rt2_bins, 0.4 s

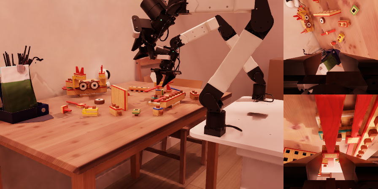R 409 -26 93, 1 61 -79, -100 1 0, 31. L 311 317 271, 75 -11 -65, -54 44 -71, 41. Camera -296 1139 334, 56 -80 -21, -82 -58 0

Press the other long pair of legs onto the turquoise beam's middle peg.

0 122 134 118 131 128 135 202 128 128 128 128 128 128 139
